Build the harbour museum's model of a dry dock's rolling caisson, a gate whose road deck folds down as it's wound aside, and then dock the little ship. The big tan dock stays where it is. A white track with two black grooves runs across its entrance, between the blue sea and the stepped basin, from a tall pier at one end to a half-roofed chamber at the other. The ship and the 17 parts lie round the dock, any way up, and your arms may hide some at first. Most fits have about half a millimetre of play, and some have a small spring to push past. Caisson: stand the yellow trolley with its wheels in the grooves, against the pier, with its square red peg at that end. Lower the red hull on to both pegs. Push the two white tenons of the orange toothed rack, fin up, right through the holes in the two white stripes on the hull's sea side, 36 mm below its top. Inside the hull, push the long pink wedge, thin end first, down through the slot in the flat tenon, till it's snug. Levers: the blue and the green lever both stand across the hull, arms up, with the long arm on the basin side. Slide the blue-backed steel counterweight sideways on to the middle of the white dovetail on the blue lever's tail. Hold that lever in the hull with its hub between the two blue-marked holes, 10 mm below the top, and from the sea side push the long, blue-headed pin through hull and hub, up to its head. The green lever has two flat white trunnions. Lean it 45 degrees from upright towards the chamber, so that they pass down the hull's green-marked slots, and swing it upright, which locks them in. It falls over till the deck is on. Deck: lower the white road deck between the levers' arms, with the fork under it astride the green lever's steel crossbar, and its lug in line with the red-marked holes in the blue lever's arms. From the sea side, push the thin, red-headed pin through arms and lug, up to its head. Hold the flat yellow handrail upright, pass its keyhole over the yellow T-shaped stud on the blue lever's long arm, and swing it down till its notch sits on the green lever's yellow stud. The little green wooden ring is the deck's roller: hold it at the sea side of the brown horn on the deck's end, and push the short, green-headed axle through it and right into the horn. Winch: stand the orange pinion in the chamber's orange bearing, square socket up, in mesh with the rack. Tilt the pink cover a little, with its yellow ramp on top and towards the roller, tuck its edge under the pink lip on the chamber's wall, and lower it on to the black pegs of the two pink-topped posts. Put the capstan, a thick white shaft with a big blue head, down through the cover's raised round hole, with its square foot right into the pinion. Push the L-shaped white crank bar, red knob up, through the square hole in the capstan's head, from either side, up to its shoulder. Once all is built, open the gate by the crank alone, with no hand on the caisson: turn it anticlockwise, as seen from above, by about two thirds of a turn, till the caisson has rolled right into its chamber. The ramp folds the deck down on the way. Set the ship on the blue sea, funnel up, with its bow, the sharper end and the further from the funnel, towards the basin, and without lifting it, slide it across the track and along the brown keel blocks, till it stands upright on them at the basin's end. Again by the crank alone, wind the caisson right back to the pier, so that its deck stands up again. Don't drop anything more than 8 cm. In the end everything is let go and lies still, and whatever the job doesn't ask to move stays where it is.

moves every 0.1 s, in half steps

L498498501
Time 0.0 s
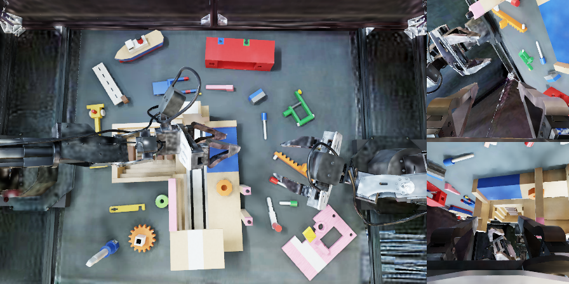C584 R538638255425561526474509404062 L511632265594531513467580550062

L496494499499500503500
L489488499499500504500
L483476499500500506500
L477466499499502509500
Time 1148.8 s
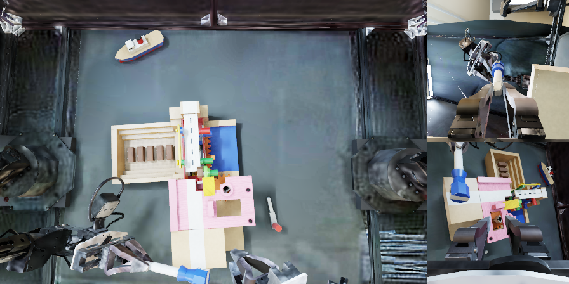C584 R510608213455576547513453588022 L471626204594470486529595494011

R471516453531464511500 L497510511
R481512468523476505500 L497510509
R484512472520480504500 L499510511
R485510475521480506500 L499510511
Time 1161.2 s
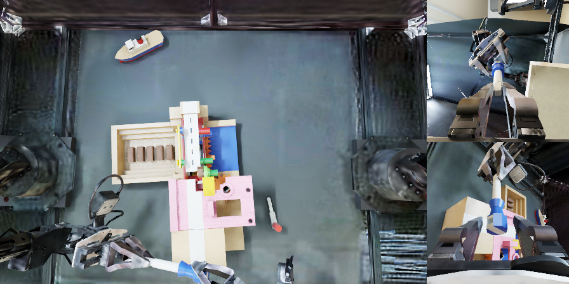C584 R494620204432559544489433573047 L471627205595471487528596495011

R500500500498500501460
R501500502499500498467
R500500500500500500470
R500500500500500500470
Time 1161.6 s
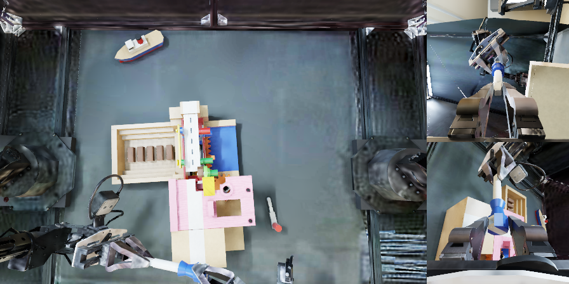C584 R494620204432559543489433574030 L471627205595471487528596495011

R500498500498500501470
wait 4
L497500499500500500515
L500500500500500500515
L499500498500500500512
hold
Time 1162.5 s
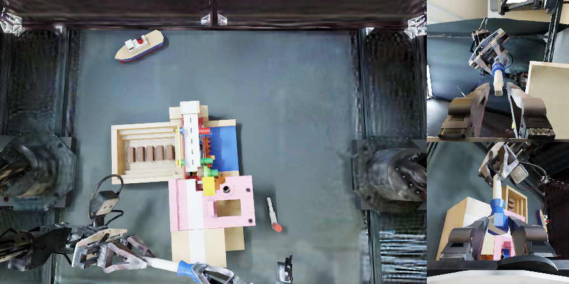C584 R494620204432560543488434574030 L471627206595471487528596495025

R500496500
R500496500
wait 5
L481504500
L468510504
L471508501
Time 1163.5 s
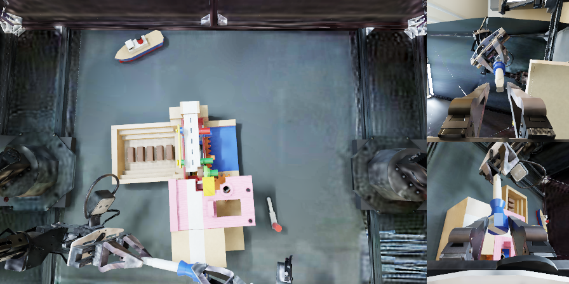C584 R494620204432560543488434574030 L468627206595471488529596495025

L472510503
L472512505
L471512501
L475510502
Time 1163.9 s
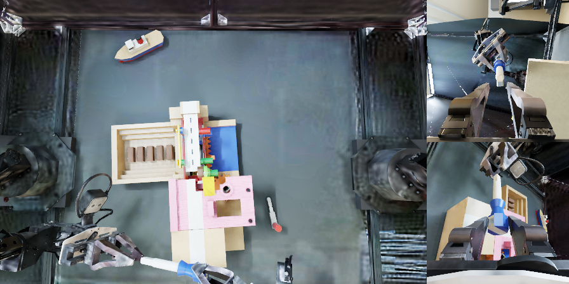C584 R494620204432560543488434574030 L463628206595471488529596495025

L478510503
L480510503
L480510503
L482510502
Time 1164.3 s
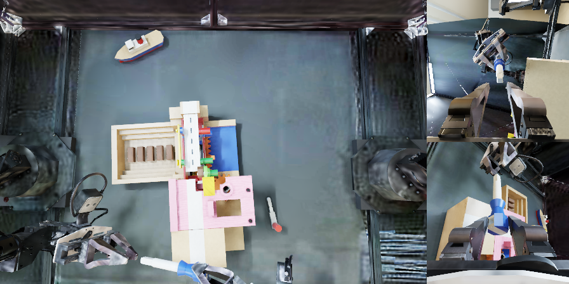C584 R494620204432560543488434574030 L461629207595471488529596495025

L486508503
L491506503
L494506502
L497504503
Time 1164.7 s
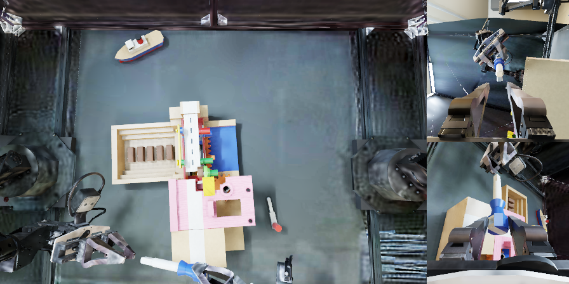C584 R494620204432560543488434574030 L459630207595471488529596495025

L497504503
L496504501
L498504501
L498504501
L498504501
L498504501
L498504501
L498504501
hold
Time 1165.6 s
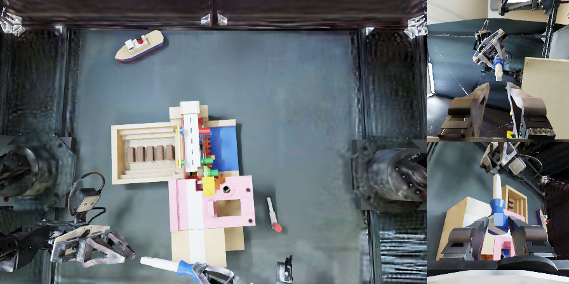C584 R494620204432560543488434574030 L459630207595471488528596495025

hold
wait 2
R502490506494506502490 L501502504503492501508
R504480513489512504490 L505506509505486503508
R507468521482520508490 L508524493515484512500
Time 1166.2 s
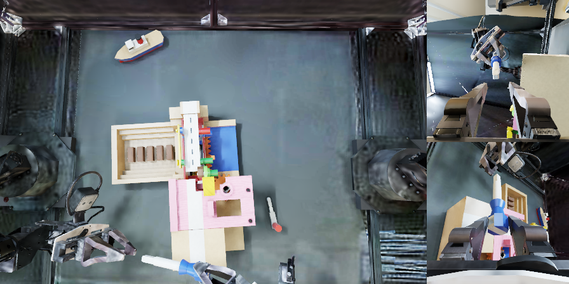C584 R495619205433560543492436576030 L459632208596474491526596499032

R507454527475528513490 L511542477520486521500
R508452531473530513490 L509544451516492528500
R510452530473530513490 L506540435509496533500
R507464521480522509490 L504524442503498527500
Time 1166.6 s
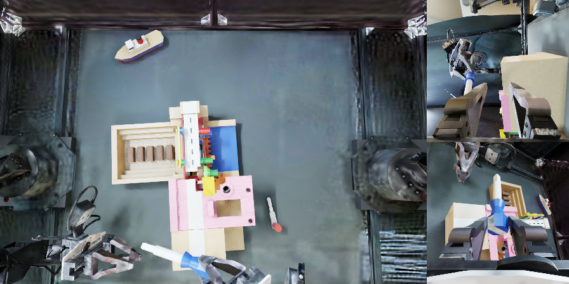C584 R497611209436562545509448585030 L460640201599491494509599511032

R509466520480522509490 L504512437489500523500
R511464521476526510490 L509502425478500522500
R509468520480522509490 L506498430479502518500
R512464523478524510490 L516492434471500514500
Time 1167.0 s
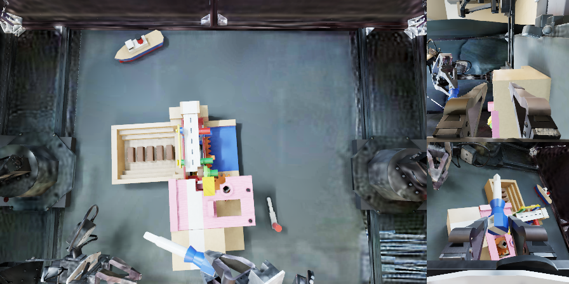C584 R499606213439564546523458588030 L461642190600504494496600502032

R515458527473528513490 L524488433464496512500
R520452527469532515490 L532482439458492512500
R520452529467532513490 L537480447453490511500
R522454528468532513490 L537474460454486509500
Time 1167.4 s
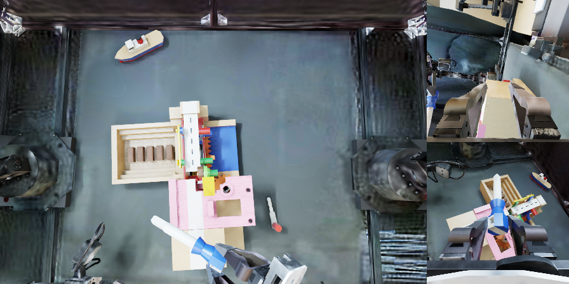C584 R502599217442567546539474588030 L464642182599510495489598482032

R524454528468534513490 L539468472454482507500
R527454525468534513490 L535460484454480503500
R529456524468532513490 L530456490454478501500
R529458524468532513490 L525448498455476498500
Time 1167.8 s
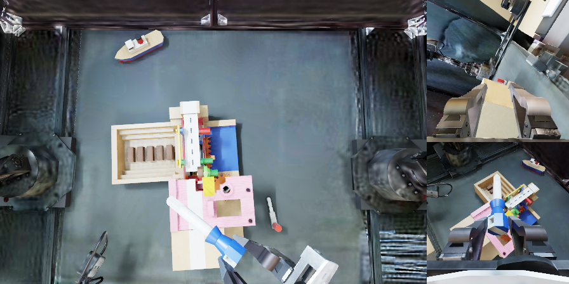C584 R508590222446571545560495580030 L469638179599514505490589455032

R531458523467532513490 L520442504455476498500
R532458521466532511490 L515442508457474498500
R532460521466532511490 L516442511457474498500
R534460520466532511490 L514444516457472498500
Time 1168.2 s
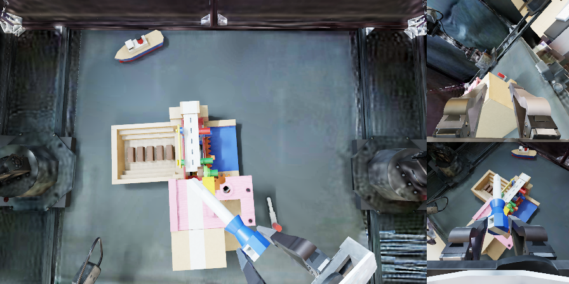C584 R514582227449576541574514566030 L470632181597517516497577436032

R536460520468532511490 L513444519457470498500
R537460517468532511490 L512444523457470498500
R539462516467532509490 L512446530458468499500
R539466514465532510490 L511448532458468501500
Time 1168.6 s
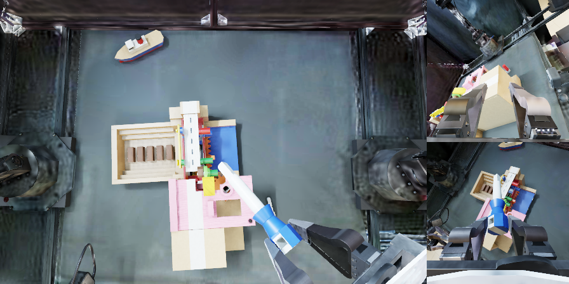C584 R522574230451579536583530546030 L470627186593523530509562422032

R536468513465532510490 L510448535460468499500
R527480510465532510490 L505450534460468501500
R517490507467532509490 L503452533460468501500
R503504501467532509490 L499454530458466501500
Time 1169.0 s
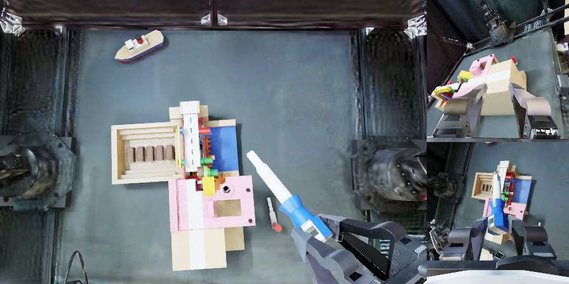C584 R527570233452583530588543522030 L470622192585533542524546415032

R491514499469532508490 L499456528458468501500
R478526497469532508490 L496458527459468503500
R469536496469532508490 L494456525456468502500
R467546496470534506490 L493458523457468504500
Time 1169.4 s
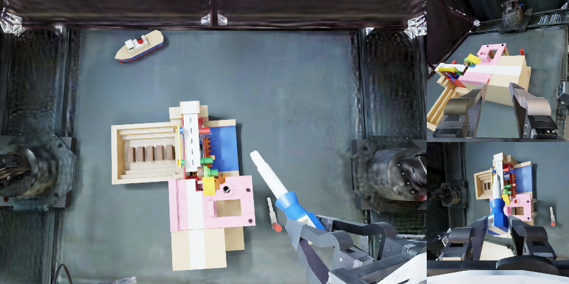C584 R525572234451584524586551495030 L467619198574546549539530413032

R466550494470534504490 L493460523459468503500
R466550494470534504490 L502462537462468506500
R465554495471534501490 L511464551465466508500
R466552494473530501490 L525470568473468509500
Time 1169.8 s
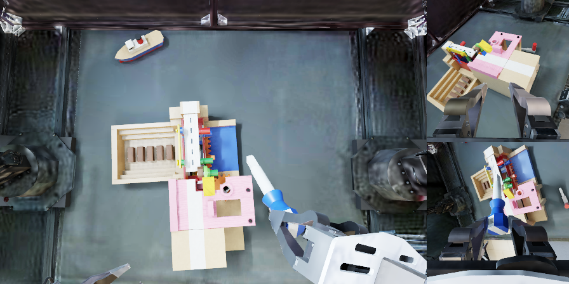C584 R522575234451585520580553471030 L466616204562558553552519417032

R469550496477526499490 L531474572482472510500
R473546494480522498490 L534478569487476506500
R478540492486514496490 L525478544490484501500
R481536494488512496490 L522480535492490501500
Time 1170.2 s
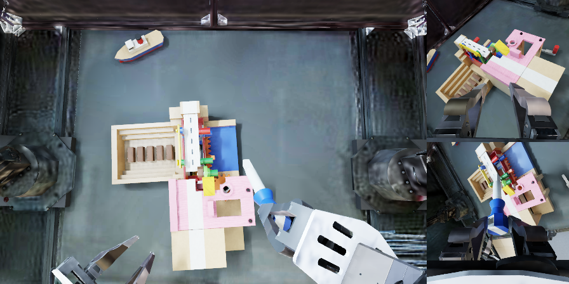C584 R519579235452586517574550455030 L470616216548565559563521425032

R481534494488512496490 L521480531492492501500
R482534496488514496490 L524480534493492498500
R482532496490512495490 L523478530492492496500
R484532495491510497490 L520478523495496497500
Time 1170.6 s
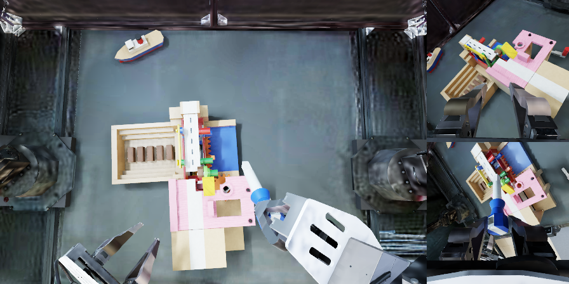C584 R518581235452586515570548448030 L472617222543566561565523428032

R485530494492508496490 L518478517494496496500
R485528494492506496490 L518478515494496496500
R487526494492506496490 L517478513492498496500
R485526494492508496490 L517478513494498496500
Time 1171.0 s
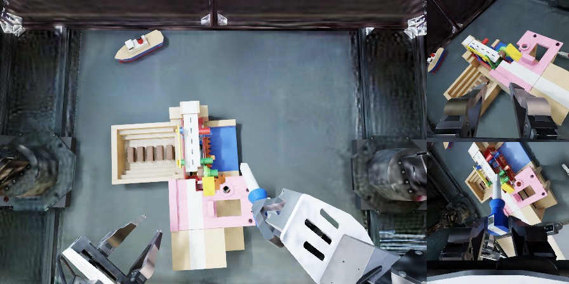C584 R517582235452587514569547445030 L473617225541567562566525429032

R487526494492508496490 L519478513494496494500
R487526494494506496490 L515478508494498494500
R487524494496504495490 L514478504494498494500
R488524496496502495490 L514478497494500494500
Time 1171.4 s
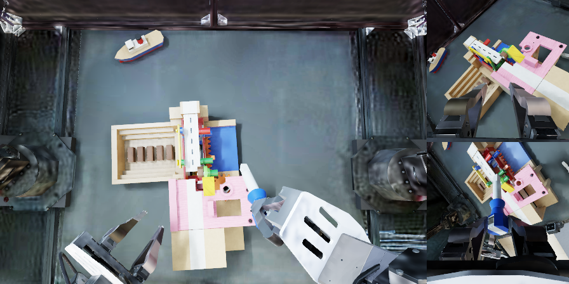C584 R517582235452587514568547443030 L473617227540567562567525430032

R488524496496502495490 L514478497494500494500
R487524494498502494490 L512480498496500493500
R490524495498502494490 L513480500494500494500
R489524493498502494490 L513480500494500494500
R489524493498502494490 L513480500494500494500
R489524493498502494490 L512480498496500493500
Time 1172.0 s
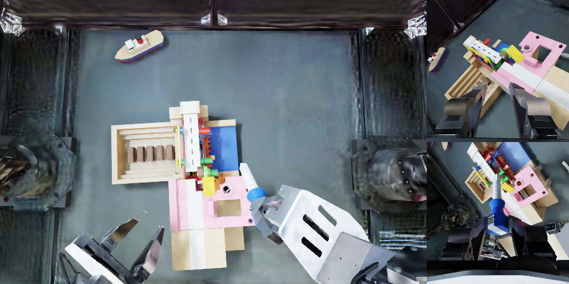C584 R517582235452587514567547443030 L473617227540568562567525430032

R489524493496502495490 L512480498496500493500
R489524493496502495490 L510482499496500493500
R489522493496502495490 L508482499496500493500
R491522492498502494490 L508482499496500493500
R489522493498502494490 L508484499496500495500
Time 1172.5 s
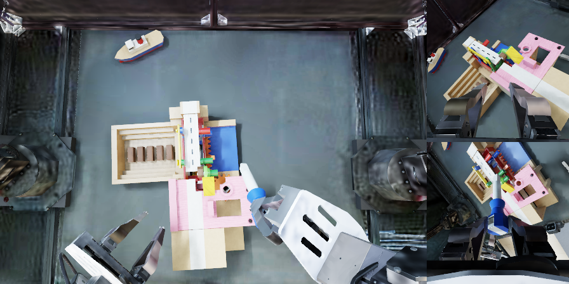C584 R517583235452587514567547443030 L474616227540568562567524430032

R489522493496502495490 L508484499496500495500
R489522493496502495490 L508484499496500495500
R489522493498502494490 L508484499496500495500
R489522493498502494490 L508484499496500495500
R489522493496502495490 L508484499496500495500
R489522493496502495490 L506488500
R489520493 L504494501
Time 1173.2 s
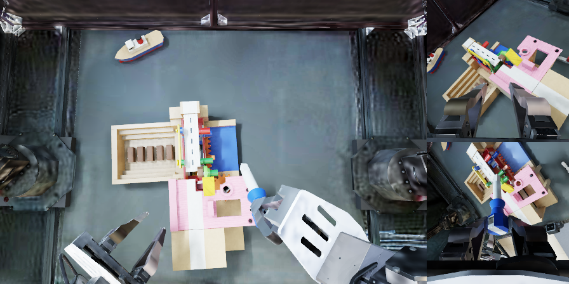C584 R517583235452587514568546443030 L474615227541568561568522430032

R489520493 L502496499
R489522493
R489520493
R492516494
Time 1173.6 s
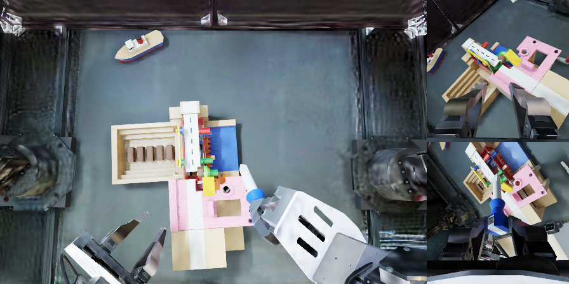C584 R517583235453587513568546443030 L475614227542568561568522430032

R492514496
R487522498491510499490 L506502530501494504500
R483528499485518499490 L512506559503490508500
R479534501481524500490 L515508582504486511500
R485528499487516498490 L510508556501490508500
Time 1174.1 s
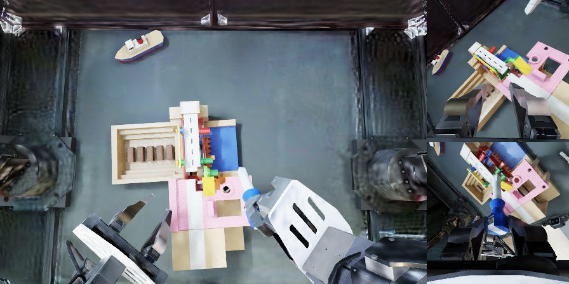C584 R515585235453587512561542433030 L477614236536568564571525434032

R485528499487516498490 L505512553501490510500
R485532501485520499490 L503514560502492512500
R482534502481522500490 L505516578504488513500
R485528501487514498490 L502514556503490509500
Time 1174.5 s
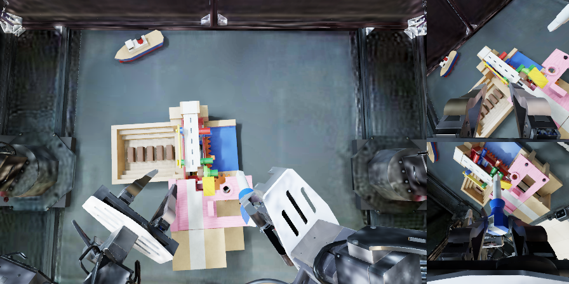C584 R514588236453588509553537424030 L479615247528569566573529438032

R485526501487516498490 L498516556502492512500
R485530499483520499490 L496520563503492516500
R482534502480524498490 L494524582504488518500
R485528501487516498490 L494522557503490514500
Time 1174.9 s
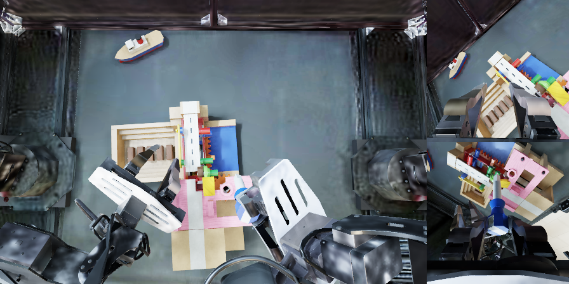C584 R512590236453588507544531415030 L479616259521570569574534443032

R487526500485516499490 L491524554503492514500
R487528500483520499490 L486524559501492516500
R484530503480524498490 L484526579502490518500
R488526502487516498490 L486524558503492514500
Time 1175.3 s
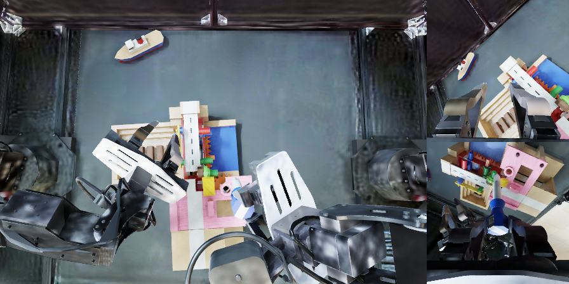C584 R511592237453588505535524409030 L478617268514570570575539446032

R488526502487514498490 L482524554501492515500
R487526500485518499490 L478526560501492516500
R484528503480522498490 L475528576500490519500
R488526502487514498490 L481526555501492515500
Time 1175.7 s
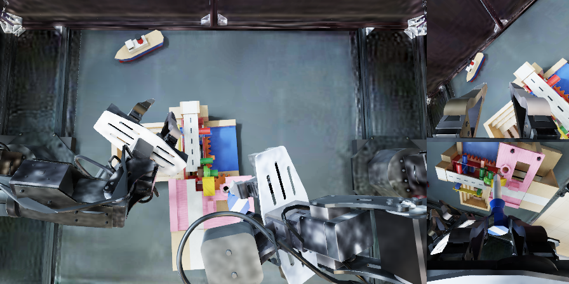C584 R509595238452588503524516404030 L475618281505570571575544451032

R488524502489514497490 L477524552499492515500
R489524499487516498490 L473526558499492515500
R487526500484518497490 L463528573498490518500
R491522503489512497490 L471524552499492515500
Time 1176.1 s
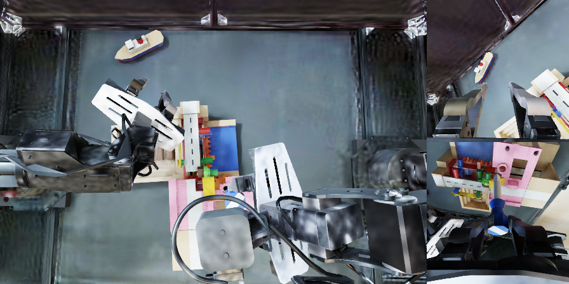C584 R509596238452588501517511402030 L472620290498571571574548454032

R491522503491510497490 L470524548499492515500
R492522501489512497490 L465526554497492516500
R490522501489514497490 L456528570496490518500
R492518501491508499490 L466524549496492514500
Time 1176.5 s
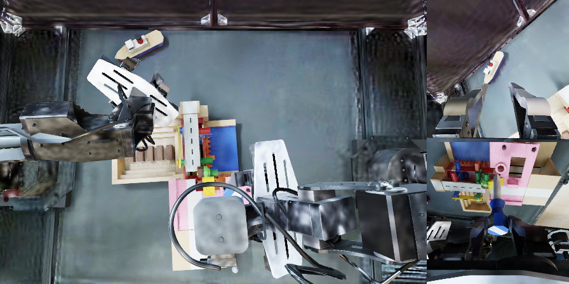C584 R508597239452588500510506401030 L467621300490571570573552457032

R491520499493506498490 L464526544496492514500
R491520499493508498490 L459526548495494516500
R492518501491510499490 L447530562494490519500
R494518500493506498490 L460526543496492514500
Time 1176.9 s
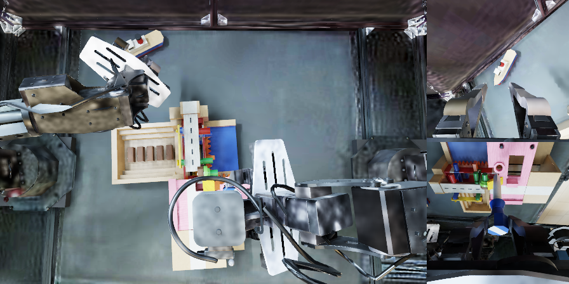C584 R507598239452588499506503400030 L460623311481571568572556460032

R494516500495506497490 L460528539494494515500
R494514500495506497490 L453530543491496518500
R493516498495506497490 L441532556490492520500
R493516498495504497490 L454528539492492515500
